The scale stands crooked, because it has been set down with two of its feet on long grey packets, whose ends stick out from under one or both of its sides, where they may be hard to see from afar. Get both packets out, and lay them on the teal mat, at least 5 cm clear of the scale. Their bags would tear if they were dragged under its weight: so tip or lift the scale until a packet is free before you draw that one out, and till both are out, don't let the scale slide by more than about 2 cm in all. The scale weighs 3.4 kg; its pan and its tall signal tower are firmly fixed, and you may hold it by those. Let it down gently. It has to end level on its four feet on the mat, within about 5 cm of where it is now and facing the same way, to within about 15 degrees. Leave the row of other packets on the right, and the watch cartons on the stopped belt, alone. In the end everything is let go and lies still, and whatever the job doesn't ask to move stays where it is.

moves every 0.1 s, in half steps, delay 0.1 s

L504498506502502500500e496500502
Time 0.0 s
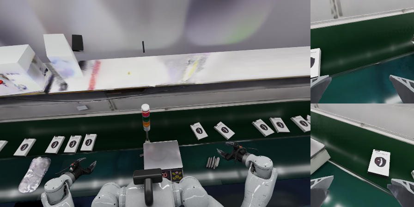C550 R609734344455557569583498555079e596719237 L379740322522560577596498474079e404732211

L517488522506510502500e484498510
L539476545512522502500e467496521
L560462566518532502500e451492533
L580452578522538503500e441488542
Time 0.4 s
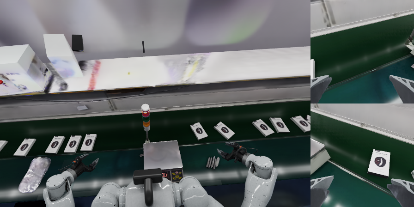C550 R609734344455557569583498555079e596719237 L385736328530555578593502463079e400731214

L600442583526544501500e433482552
L618436579528548499500e426474562
L632430572528550497500e424464572
L642426562526550493500e424452580
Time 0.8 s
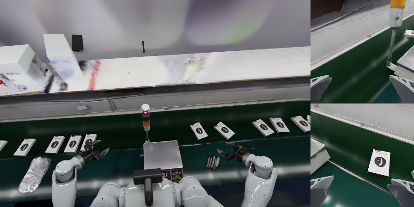C550 R609734344455557569583498555079e596719237 L407723345555539574576512436079e386726225

L647428548522548489500e430442586
L645432534518546486500e438432588
L639436524514542484500e448420591
L626446519508534482500e458410589
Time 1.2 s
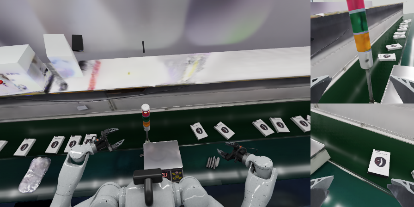C550 R609734344455557569583498555079e596719237 L438706354581520555552518417079e372714243

L610458519502524482500e472404583
L593470523496516484500e484402578
L577482526492510486500e496400574
L557490534488502488500e506402566
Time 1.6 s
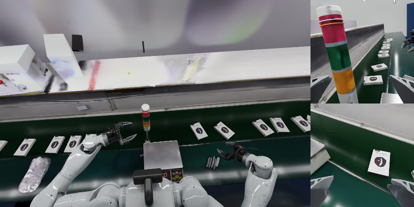C550 R609734344455557569583498555079e596719237 L460696359591507541540513409079e367694259

L535498541488494492500e515402552
L521502545490488496500e521410545
L509508546492486498500e525422535
L499508544494486498500e525434529
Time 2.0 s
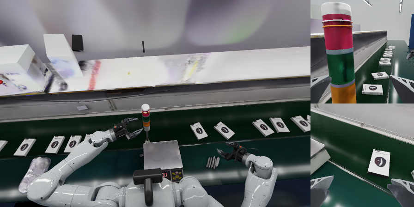C550 R609734344455557569583498555079e596719237 L468694367589503546545503411079e369675270

L493508538494486500500e523448521
L491506528496488502500e518462512
L494504518498492500500e512478506
L496502508e504490502
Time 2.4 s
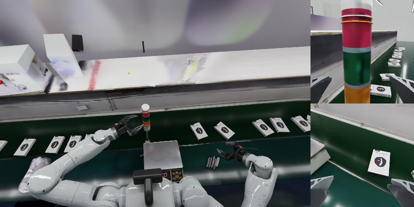C550 R609734344455557569583498555079e596719237 L467695374585504553553500415079e373666274

L498502502
hold
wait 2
R496506500500498498500e500498500
R484526502498490494500e502496502
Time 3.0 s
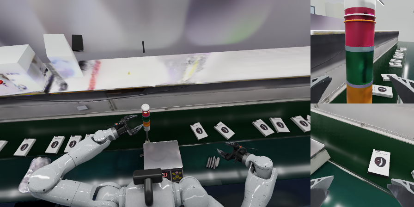C550 R609734344455557569583498556079e596719237 L467696374584504554554499416079e374665275

R464554499494478490500e506490504
R446578495490468488500e510486506
R432598486488458486500e512482508
R421610472490452488500e512480508
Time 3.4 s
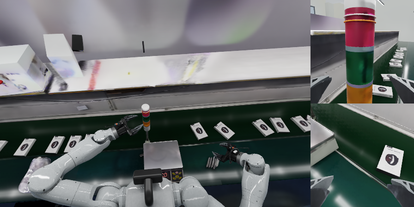C550 R601746344449563558571493570079e598717238 L467696374584504554554499416079e374664275

R411616456490448490500e512478508
R408618437488444494500e512478508
R404612421488442498500e512478512
R406602407490444502500e510480510
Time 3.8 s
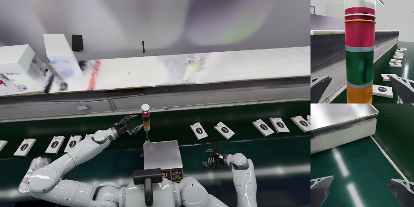C550 R583769334435569532538493592079e600713240 L467696374584504554554499416079e374664275

R415586400492448508500e510482508
R425568402492454510500e508484508
R438550410494464510500e506486506
R454534429496474510500e504488504
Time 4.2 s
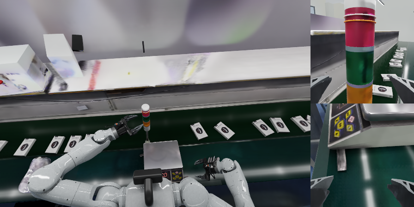C550 R566785315426567504503498600079e602710242 L467696374584504554554499416079e374664275

R475520455496484506500e504494504
R490508482498492502500e502498504
R496502496
hold
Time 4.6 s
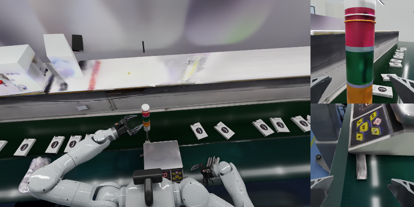C550 R562789307423564495493500600079e602709242 L467696374584504554554499416079e374664275

hold
hold
R490504500500500500466 L510500508
R482506498500498500466 L518502514
R480506497500496500480 L524504515
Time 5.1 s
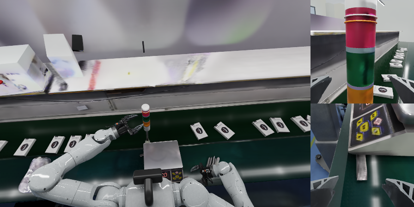C550 R560790307423564495493500600057e602709242 L468695376584504554554499416079e375663276

R482506500 L524504515
R482506500 L524504515
R484508498500498500500 L524504515
R484508498 L524502513
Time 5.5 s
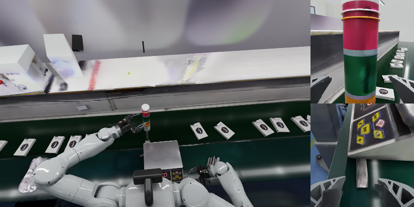C550 R557791307424564493491500600046e603709243 L472696379584504554554499416079e378661282

R486506500500498500500 L522502513
R488506500 L520502513
R488506500500498500500 L518504510
R490506498 L516502508
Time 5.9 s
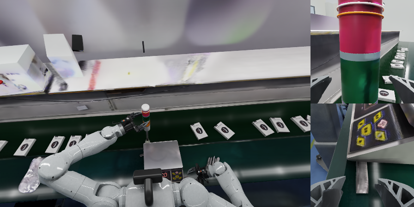C550 R554792306424564493490500599046e603710244 L477696381584504554554499416079e381659287

R490506500 L516502508
R492506500500498500500 L514500508500500500485
R492504500 L512502508500500500485
R492504500 L510502506500500500492
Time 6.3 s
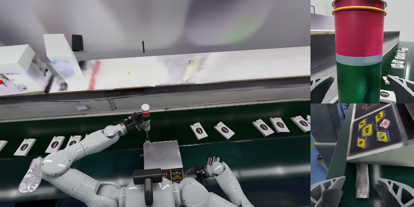C550 R553794306424564492489500599046e603710245 L479696383584504554554500416069e382658290

R494506500 L510502504
R494506500 L506500502500500500460
R496504500 L502500502500500500460
R496504500 L502500500500502500460
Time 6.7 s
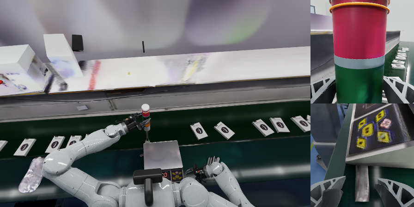C550 R551795306424564491489500599046e603710245 L481696384584504555555500416051e383658291

R496504500 L502500500500502500460
R496504500 L500502502500500500460
R496504500 L498504504
R498504500 L496504508498498500490
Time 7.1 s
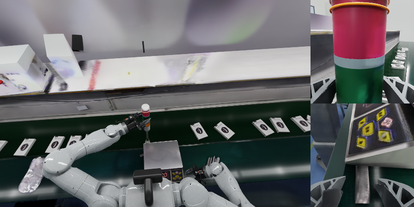C550 R551796306424564492489500599046e603710245 L481696384584504554554500416051e384658291

R498504500 L496504510
R498506502 L496506510
R498506502 L494506510496498502490
R500506500 L494506512
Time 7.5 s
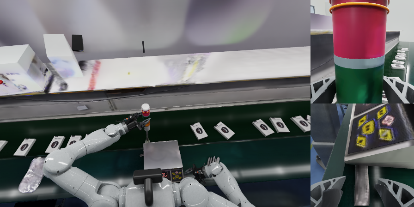C550 R550796306424564491489500599046e603711246 L481697385584504554554499416051e384658292

R500506500 L494506512
R500506500 L496506512
R500504500 L494506512498498500490
R500504500 L494506512
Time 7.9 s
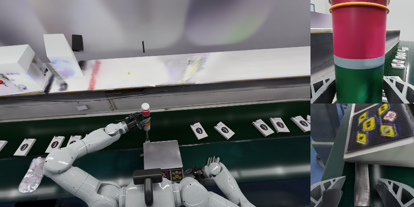C550 R550797306424564491489500599046e604711247 L481697386584505554554498416051e384658292

R500506502 L494506510496498500490
R500506502500498500488 L494506510
R502506500500498500488 L494506512
R502504500500500500460 L496506512
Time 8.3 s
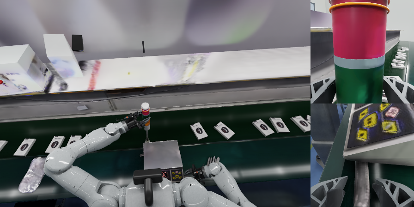C550 R549798306424564491488500599038e604711247 L480697387584506554554497416051e385658293

R502502500500500500465 L496506512496498500490
R502500502500500500481 L494506510
R502500502500500500482 L494506510
R500500500500502500482 L496504508
